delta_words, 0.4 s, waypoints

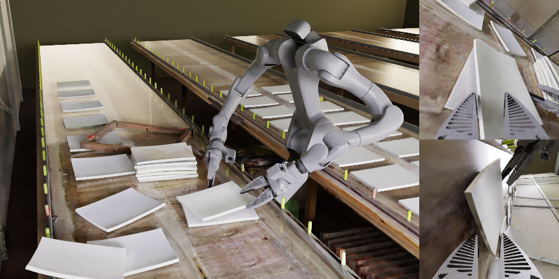R 2 827 1742, -12 31 -94, -3 -95 -31, 47. L 144 821 1568, -79 61 12, -32 -56 77, 61. Camera 875, 0 34 94, 100 0 0

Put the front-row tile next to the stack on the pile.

R right 1 down 12 near 7 tipaway 0 close 1 L right 0 close 1
